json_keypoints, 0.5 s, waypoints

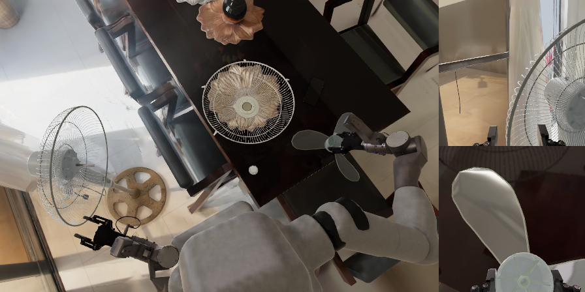R 198 -587 74, 51 26 -82, 44 -90 -1, 61. L 310 330 287, 74 66 14, 66 -75 0, 45. Camera 90 2 1136, 28 -15 -95, -48 -88 0
{"right": {"points": [136.6, -617.7, 171.7, 180.3, -550.4, 73.9, 216.0, -622.6, 73.2]}, "left": {"points": [220.8, 251.4, 271.0, 331.3, 305.9, 287.2, 288.4, 354.4, 287.3]}}

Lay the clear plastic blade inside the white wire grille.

{"right": {"points": [265.7, -537.8, 292.5, 317.3, -488.3, 194.1, 335.9, -523.4, 194.2]}, "left": {"points": [220.8, 251.3, 271.1, 331.5, 305.7, 287.1, 288.2, 354.5, 287.2]}}
